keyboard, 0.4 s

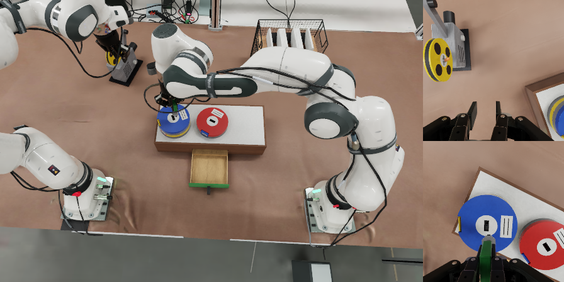R -138 856 518, -2 100 -9, 91 6 42, 14. L -358 804 715, 4 99 10, 93 0 -38, 32. Camera 1116, 1 92 40, 100 -1 0

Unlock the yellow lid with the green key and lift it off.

R> a9 f11 s1 i3 e2 l1 x13 L> a21 f2 w14 k3 j1 x1
